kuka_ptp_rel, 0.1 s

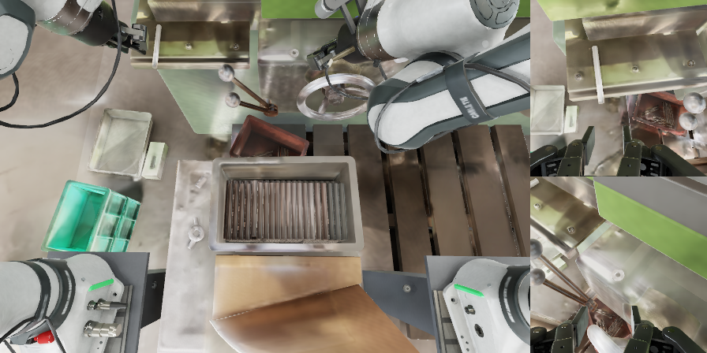R joints 24 14 9 -145 -5 195 -1, 498 -83 209, 48 36 -80, 62 -79 1, 50. L joints -27 -14 13 -157 23 165 -28, 468 302 261, 39 -4 -92, -12 -99 0, 34. Camera 62 23 723, 29 2 -96, 1 -100 -2

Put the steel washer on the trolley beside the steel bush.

R: PTP_REL {A1 0.81, A2 1.37, A3 -0.73, A4 0.68, A5 0.86, A6 1.44, A7 -0.04}
R: GRIP(50.1)
L: GRIP(34.2)
